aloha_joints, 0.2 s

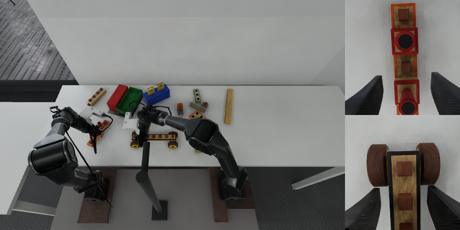R joints 58 123 -97 9 57 -37, 231 115 64, 2 23 -97, 100 -1 1, 51. L joints 24 83 -45 -18 49 55, 256 356 77, 23 -11 -97, -39 -92 1, 51. Camera -175 -37 889, 54 0 -84, 0 -100 0
[0.411, 1.443, -0.779, -0.314, 0.848, 0.959, 0.56, 1.014, 2.150, -1.685, 0.149, 0.986, -0.642, 0.56]

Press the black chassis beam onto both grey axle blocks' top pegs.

[0.411, 1.443, -0.779, -0.314, 0.848, 0.959, 0.56, 1.012, 2.147, -1.687, 0.161, 0.996, -0.643, 0.56]
